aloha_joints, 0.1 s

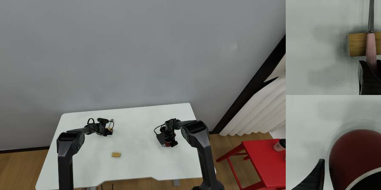R joints 12 136 -72 -2 31 -99, 361 -211 46, -1 0 -100, 91 42 -1, 100. L joints -5 139 -79 -3 17 13, 462 245 38, 31 -10 -94, -29 -96 0, 13. Camera -45 -29 1039, 65 -3 -76, -8 -100 -3
[-0.095, 2.433, -1.387, -0.055, 0.292, 0.234, 0.13, 0.213, 2.366, -1.255, -0.037, 0.544, -1.729, 1.00]

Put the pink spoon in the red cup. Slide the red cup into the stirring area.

[-0.095, 2.434, -1.385, -0.053, 0.278, 0.234, 0.00, 0.213, 2.371, -1.260, -0.037, 0.544, -1.721, 0.84]
